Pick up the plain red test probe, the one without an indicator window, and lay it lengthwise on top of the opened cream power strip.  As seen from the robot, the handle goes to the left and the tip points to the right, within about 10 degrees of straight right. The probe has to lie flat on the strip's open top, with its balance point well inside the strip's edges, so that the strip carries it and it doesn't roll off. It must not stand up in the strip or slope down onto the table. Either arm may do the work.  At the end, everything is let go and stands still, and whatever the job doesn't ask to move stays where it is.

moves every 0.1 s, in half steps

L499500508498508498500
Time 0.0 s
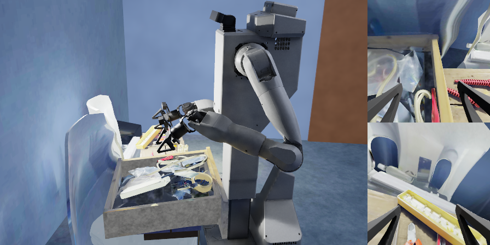C520 R457692761406534491480470593089e615681788 L472678640422562493491501600090e611674604

L499502512494516495500
L500504520492524495495e473448415
L498502520490528495495e461432393
L497504526487536493492e446416380
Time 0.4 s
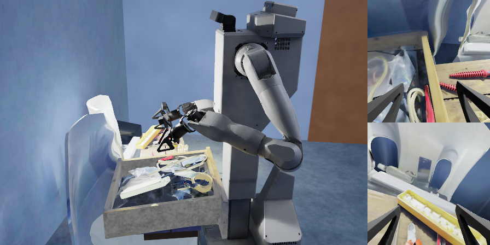C520 R457692761406534491480470593089e615681788 L473679645424565502506503600084e607667593

L497504528483542492500e436406381
L497504530483546492493e427400386
L495508530483548490500e421396393
L495510528481548490494e415398405
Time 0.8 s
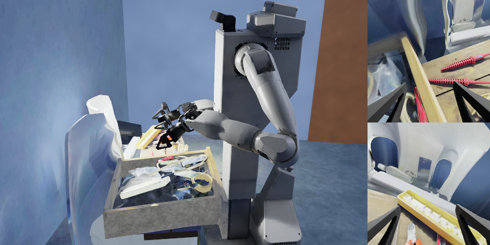C520 R457692761406534491480470593089e615681788 L474681652430569517531508595075e597655578

L493510525481550492500e414404419
L490510521481548492493e416414433
L488510519481548492495e419426447
L490514521481550492493e420436460
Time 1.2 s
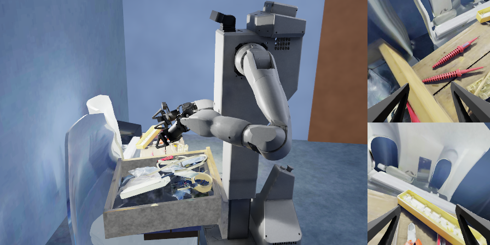C520 R457692761406534491480470593089e615681788 L474683658438573527551512585067e587644569

L490516523481552492500e419444467
L489522525481556490494e418450475
L489524525479558490500e413456481
L490528523477560490493e411458487
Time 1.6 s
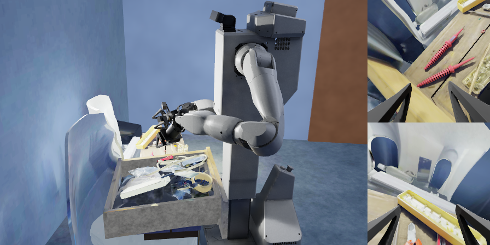C520 R457692761406534491480470593089e615681788 L474686665449578538571513569059e577639566

L489530525477564490495e406462492
L489536525477566488493e402466496
L490538523475568487500e397470501
L490542523475572487494e395472507
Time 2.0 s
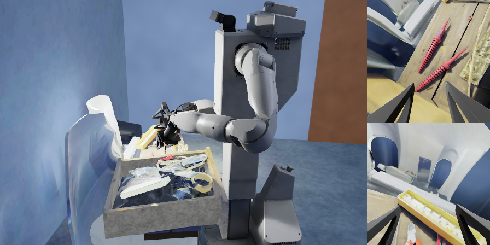C520 R457692761406534491480470593089e615681788 L475691668462582542586514550050e568636565

L490546523473574487500e390476513
L490548523473576485493e387480519
L488552519473576485495e387482525
L487552513473576487500e388484529
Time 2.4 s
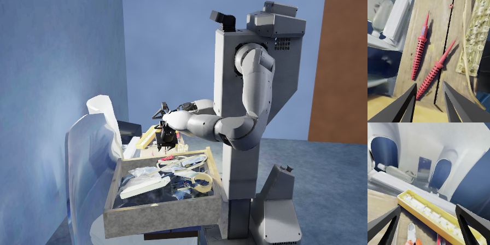C520 R457692761406534491480470593089e615681788 L476697673480587545597511523042e557635567

L487554509473574487500e390488533
L486538503477556492500e415488525
L482532498481548494500e425492526
L480522500486538497500e441494524
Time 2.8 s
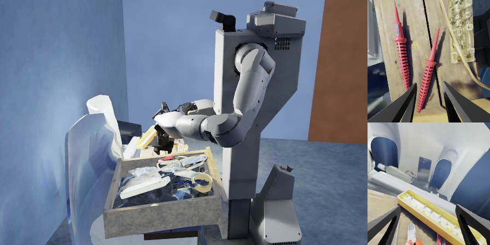C520 R457692761406534491480470593089e615681788 L477704674500592539599505488042e545634571

L478514500492524499500
L488508499496512500500
L494510497494510497500
L496514496494514497500
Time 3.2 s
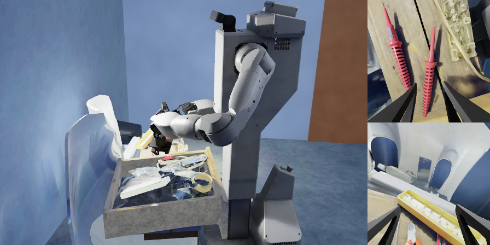C520 R457692761406534491480470593089e615681788 L476707675507593536597502477042e540634574

L491516493494514499500
L490512499494516499500
L494512497494514497500
L490506497496506500500
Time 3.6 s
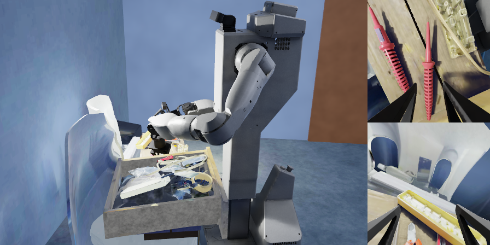C520 R457692761406534491480470593089e615681788 L476709676512594533595500467042e536634576

L492500495
L495500493
L495500491
L495502491
L495502491
L496500496
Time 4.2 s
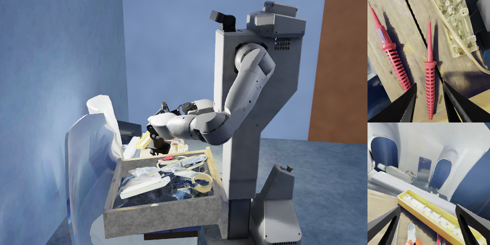C520 R457692761406534491480470593089e615681788 L475709676511594532594500467042e536634576

L498500496
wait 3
L500518496
L499536494500498500500
L500546496
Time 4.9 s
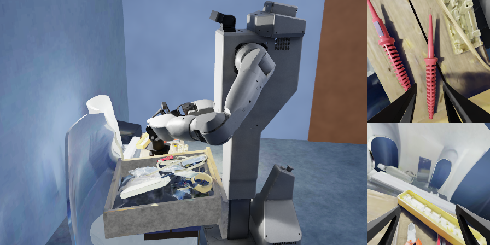C520 R457692761406534491480470593089e615681788 L474712673511594531595500468042e536635576

L506544503
L509534511
L505524511
L501516506
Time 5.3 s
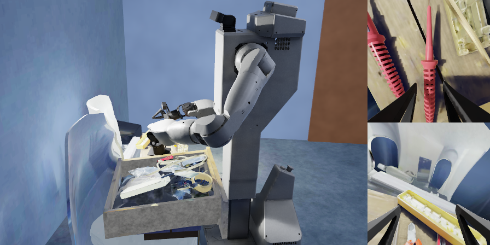C520 R457692761406534491480470593089e615681788 L475718674511594531595499468042e536637578

L502514504
L503516506
L505518509
L505518509
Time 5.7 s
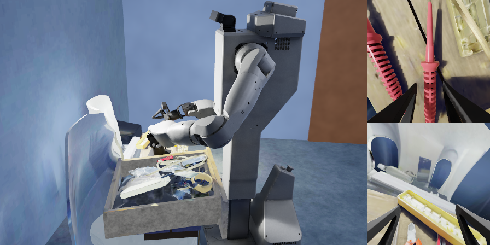C520 R457692761406534491480470593089e615681788 L475720675511594531595499468042e536638578

L503516508
L501510506
L502506504
L502502502
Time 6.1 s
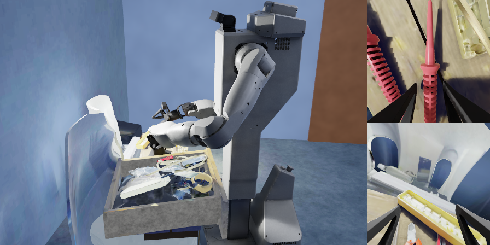C520 R457692761406534491480470593089e615681788 L475722675511594531595499468042e536639579

hold
L502502502
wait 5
L500500502500498502460
L500500500500498502460
L502500500500500500472
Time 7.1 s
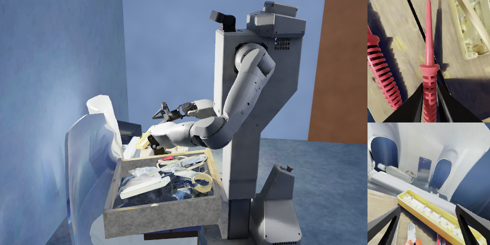C520 R457692761406534491480470593089e615681788 L475723676510594532595500468021e536639579

L502502498500500500480
L500500500500500500480
L500500500500500500480
L494488521500490500490
L488474541500480500490
L497454564500472498490
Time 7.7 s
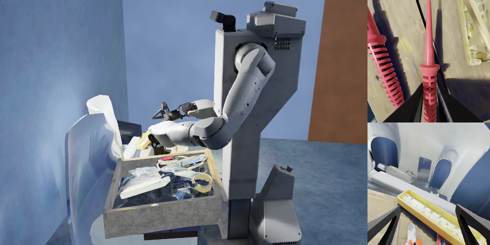C520 R457692761406534491480470593089e615681788 L474721679508595530598499479021e535640581

L505434583504472500490
L524440581504482500490
L539456568502488500490
L539468554502490498490
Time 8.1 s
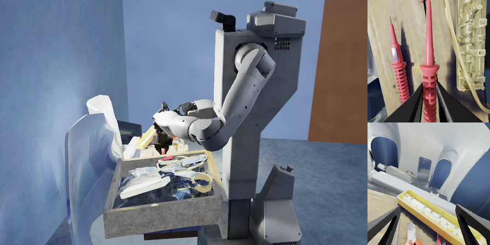C520 R457692761406534491480470593089e615681788 L477710692502595532600500492021e533644584

L547478555502494498490
L550484557502494498490
L546482557502494500490
L551490555
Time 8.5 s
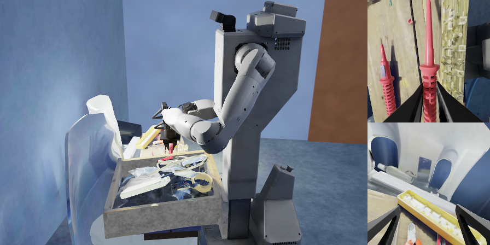C520 R457692761406534491480470593089e615681788 L487708702502594533600499497021e532646587

L529492533
L517486534498496504490e397392505
L516482542499492506490e396396515
L522484538498494504490e412414519
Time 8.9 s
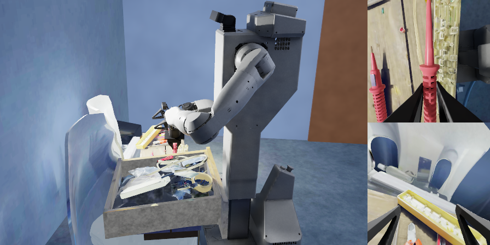C520 R457692761406534491480470593089e615681788 L491708707501594534600499499021e523637587

L532494540e429438525
L527500533e447462525
L515500528
L504498524502498504490
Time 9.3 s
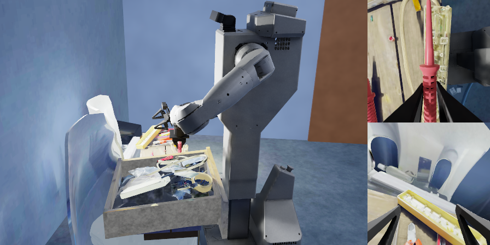C520 R457692761406534491480470593089e615681788 L496709713500595532600500501021e514631591

L510504515
L513504511
L509502513
L510502515
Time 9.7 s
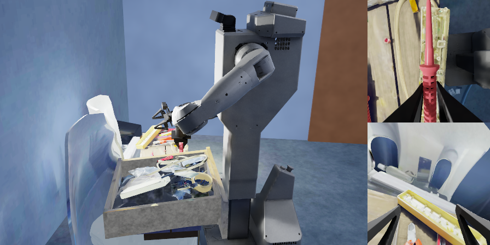C520 R457692761406534491480470593089e615681788 L498711714500595532600499502021e513631593

L510504515
L507502511
L503500506
hold
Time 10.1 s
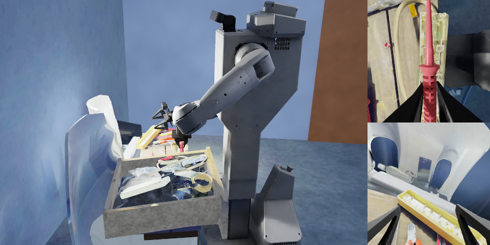C520 R457692761406534491480470593089e615681788 L499711716500595533600500502021e512632594

hold
hold
L502504500
L506508501500498500490
L508510501
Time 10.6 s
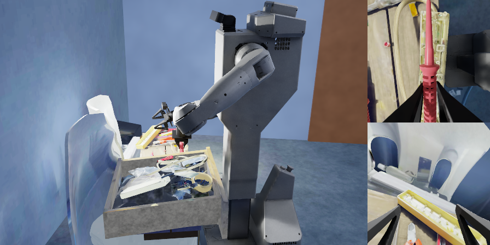C520 R457692761406534491480470593089e615681788 L499712716499595533600500502021e512632594

L510512501500498498490
L510514501500498498490
L510512501
L508512501
